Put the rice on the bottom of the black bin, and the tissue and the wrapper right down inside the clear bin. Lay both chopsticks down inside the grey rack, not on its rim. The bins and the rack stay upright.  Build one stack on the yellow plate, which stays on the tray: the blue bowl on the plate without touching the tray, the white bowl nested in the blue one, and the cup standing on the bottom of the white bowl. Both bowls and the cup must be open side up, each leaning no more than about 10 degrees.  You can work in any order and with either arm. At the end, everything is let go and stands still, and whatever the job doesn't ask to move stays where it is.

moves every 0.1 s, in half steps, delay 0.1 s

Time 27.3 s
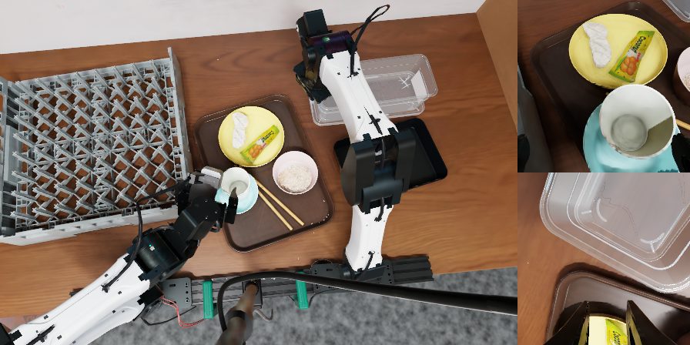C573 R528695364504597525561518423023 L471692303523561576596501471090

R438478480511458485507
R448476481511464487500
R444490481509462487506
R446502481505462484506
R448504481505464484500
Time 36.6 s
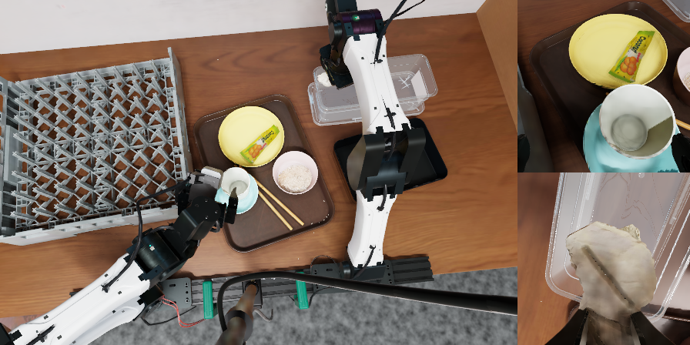C573 R547688371509597522535518408022 L471692303523560576596501471090

R548518525499534514500
R544536522493532513500
R534534521493526511500
R529550515491522509500
R517554510489516509500
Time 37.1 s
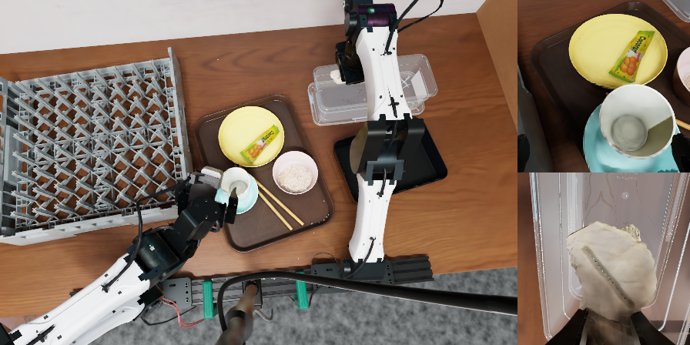C573 R555698374509599512518511402022 L471692303523560576596501471090

R511548507491512509500
R510552505491510507500
R510548501493510507500
R508546499493508505500
R508544497491508505500
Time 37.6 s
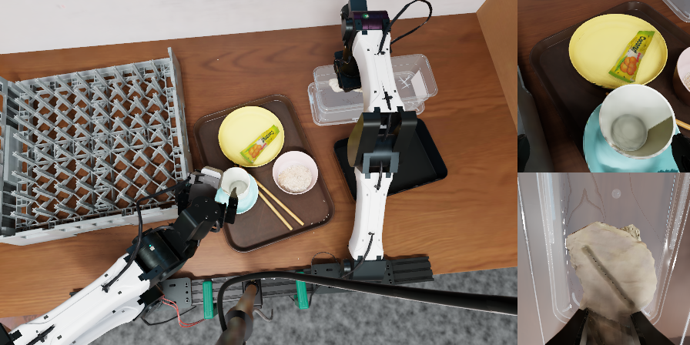C573 R556708374508600506517504401022 L471692303523560576596501471090

R509544495491508505500
R508538497493508505500
R508528499497508506500
R508526501497508506500
R508526497497508506500
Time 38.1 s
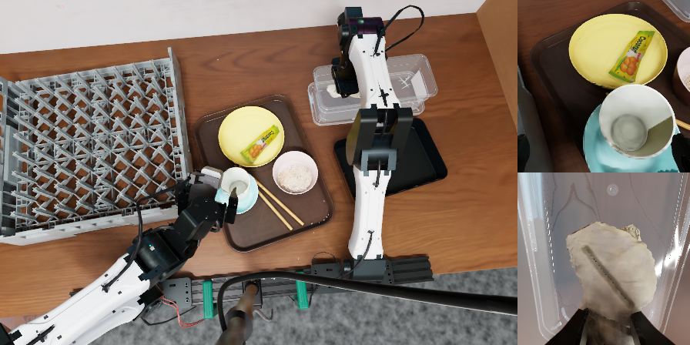C573 R556714374508600501516500401022 L471692303523560576596501471090

R508526499497508506500
R508520497497508506500
R508516499497508506500
R510518499497508506500
R510516501498508504500
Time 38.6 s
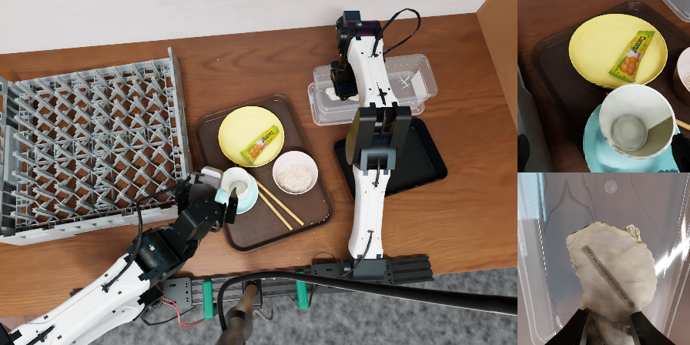C573 R556717373508600499516498401022 L471692303523560576596501471090

R510510501500508504500
R510504503502508504500
R510498503502508504500
R508498503502508504500
R510498505504508504500
R510498505504508504500
R510498503502508504500
R510498503502508504500
R510498503502508504500
R510498505504506504500
R510498505504506504500
R510498503502506504500
R510498501502506504500
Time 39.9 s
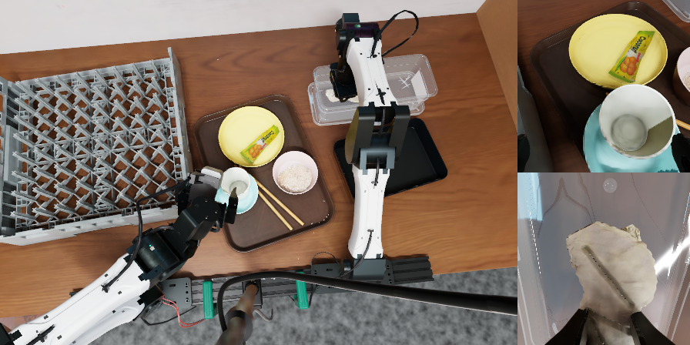C573 R556719373508600499516497401022 L471692303523560576596501471090

R510498501502506504500
R508498501502508504517 L520516506
R508498501502506504517 L541530510
R510498501502506504510 L545550514
R508498501502506504500 L531554515498496504500
R510498501502506504500 L517546514498494504500
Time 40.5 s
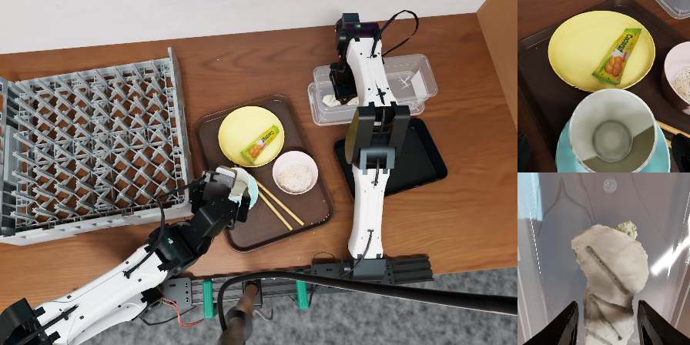C573 R556719373508600499516497401038 L480698305525561575595500469090

R508498501502506504500 L503542508500494504500
R508498501502506504500 L495542508500494504500
R510498501502506504500 L489542505498496504500
R508498501502506504500 L486540503497496506500
R510498501502506504500 L486536503497496506500
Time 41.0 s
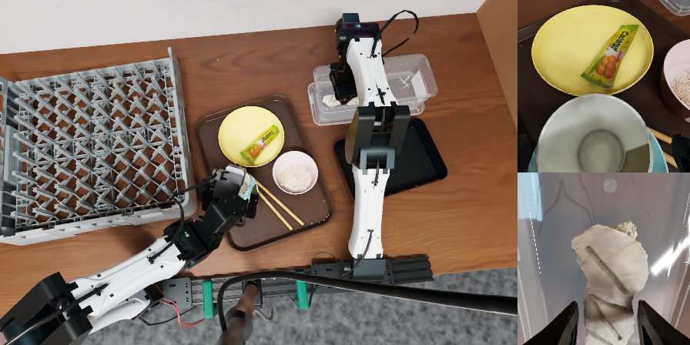C573 R556719373508600499516497401038 L483704308525560576595499469090

R510498501502506504500 L486534501497496506500
R510498501502506504500 L484534501497496506500
R510498501502506504500 L484534502497496506500
R510498501502506504500 L484532502497496506500
R506498501502506504500 L482528500497498506500
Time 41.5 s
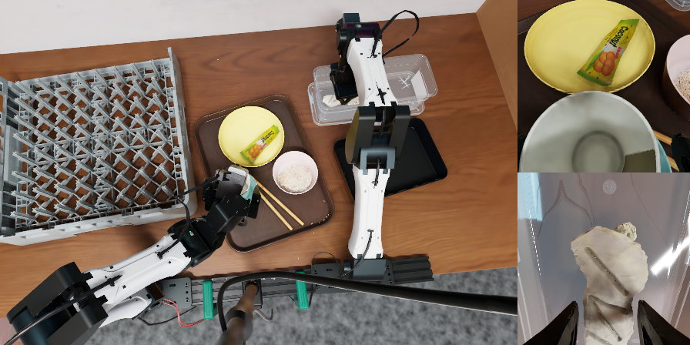C573 R556719373508600499515497401038 L484707308525560576595499469090

R502498500502506504500 L480522500497498506500
L480518498497498506500
R498496502 L484516499497498506500
R500494502 L484516497497498506500
R500494502 L484516497497498506500
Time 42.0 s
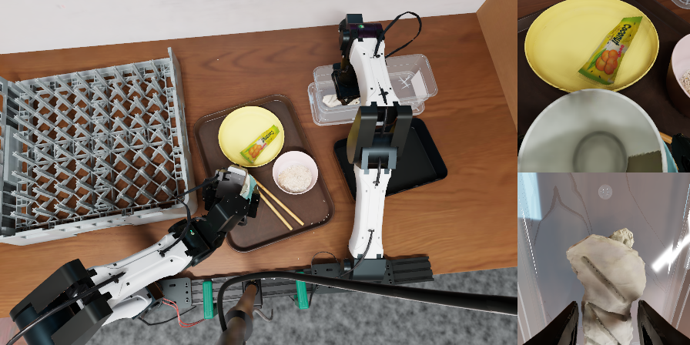C573 R557719373506600498513497401038 L483708309524560576595500470090

R500494502 L484516497497498506500
R500494502 L484516497497498506500
R500494502 L484516497497498506500
R500494502 L486514499
R500494502 L490510499
R500494502 L492506501
R500494502 L494504499
R502494502 L494504499
R502494502 L496502500
R502494502 L496502500
R500494502 L496502500
R500494502 L496502500
R500494502 L496502500
R500494502 L496502500
R500494502 L496502500
R500494502
R500494502
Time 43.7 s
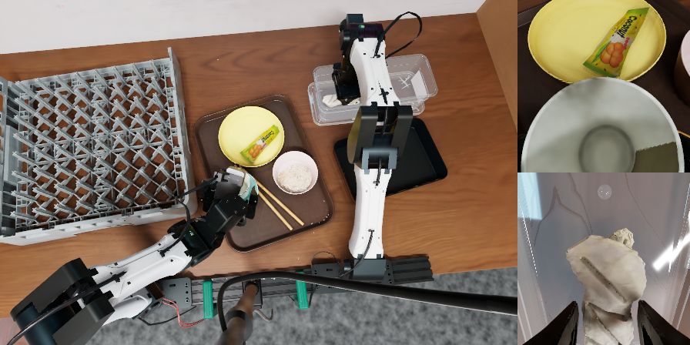C573 R557719373506600498513498401038 L481710308523561576595501470090

R500494502
R500494502
R499464506508498499500 L500500502500500500460
R499436510514498499500 L500500502500500500460
R501406514520500500500 L500500500500500500460
R499408514520498500500 L500500500500500500460
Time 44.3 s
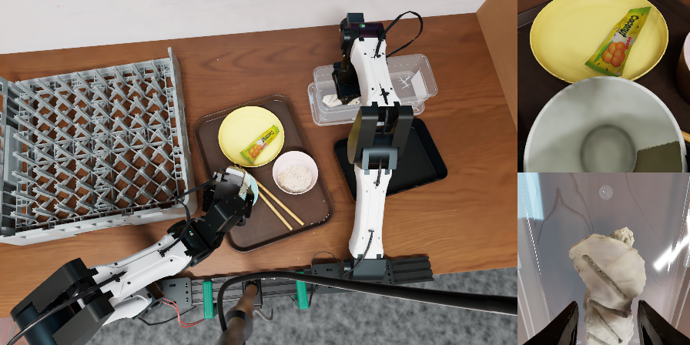C573 R557716374506600501513500401038 L481710308522561576596502471074

R501400514522498500500 L502500500500500498460
R499394512522500498500
R499386510522500498500
R494378501526496498500
R487378491528494497500
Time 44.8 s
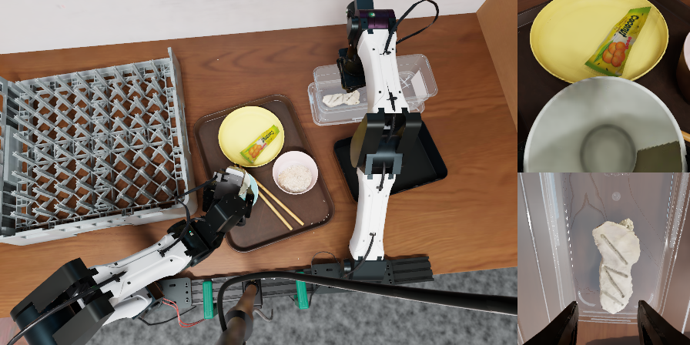C573 R557700375506599511512511401038 L481710308522561576596502471074

R486402483520494496500
R469432469515486493500
R448464455507478489500
R440478452503476486500
R434480452503472484508
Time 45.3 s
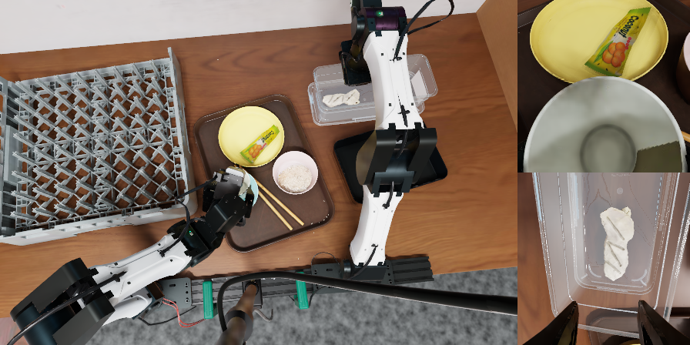C573 R551688368506598521519519404038 L481710308523561576596501471074

R438484450504472482508
R439490446502470480500
R437494446502470480505 L506470505500500496490
R439496448502470480505 L511440509503500494490
R439496448502470480500 L517412514507500491490
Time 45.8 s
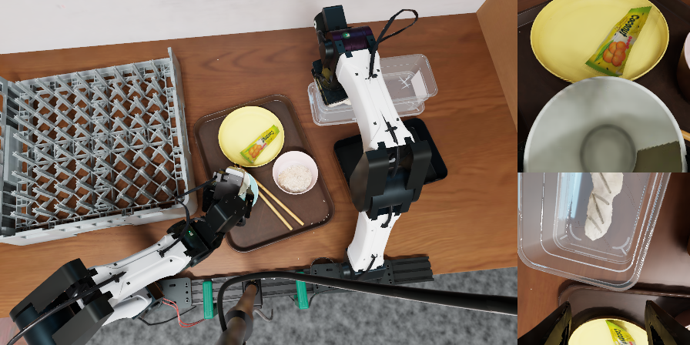C573 R537689358509597522536517408050 L480710307521563575596503471074

R459492464501478484500 L528410521511502485490
R457492464503478484500 L526404521512502483490
R454494458502476482500 L517410512507502489490
R441496448502470482500 L515402509507502489490
R435496446502470482508 L513388511509504487490
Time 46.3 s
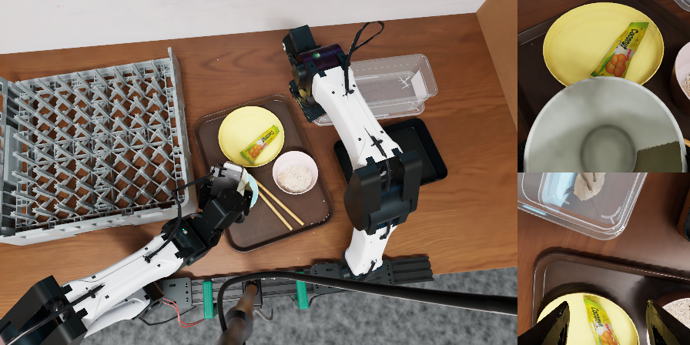C573 R524690347513597522553512416052 L480698308521562575596502471074

R437496446504470482508 L505386509509506487490
R439496448504470482500 L500388504511508489490
R442508452502472480500 L486392499511514491490
R446522455500474480500 L474394496509520493490
R450532455500476480500 L467394491509524493490
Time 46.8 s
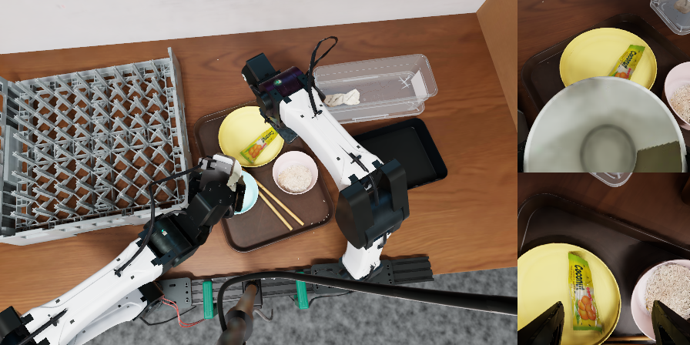C573 R512693337516596522567506426057 L474685308523562575595501470074

R461540466500480482505 L469392487511528493490
R474542477499486484505 L475398486511530495490
R485542485499492486500 L481408486511530495490
R491538489499494486500 L493422487511528495490
R495532491499494488500 L495434486511526495490
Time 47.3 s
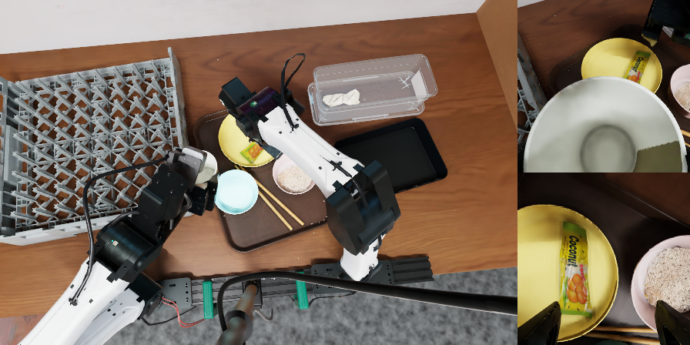C573 R505699332519595523574502433062 L464673306530561573592501461074

R497526494501496490500 L495440486511524495490
R498522496501496490500 L499446488511522495490
R498518496501496490500 L509456491508518497490
R498514498501496490500 L515466491506516497490
R500514496499496490500 L513476495504512498490
